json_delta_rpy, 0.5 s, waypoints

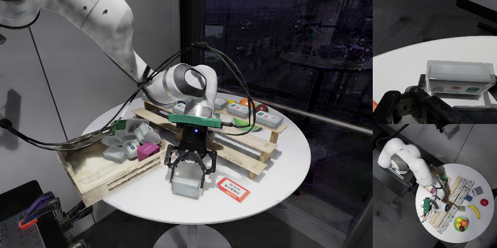R 483 -185 31, -60 -38 -70, -53 85 0, 76. Camera 200 -490 453, 60 64 -49, 73 -69 -1

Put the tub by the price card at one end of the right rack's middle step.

{"arm": {"position": {"x": 14.3, "y": 9.1, "z": 42.2}, "rotation": {"roll": 0.5, "pitch": -5.2, "yaw": -0.4}, "grip": 0.44}}
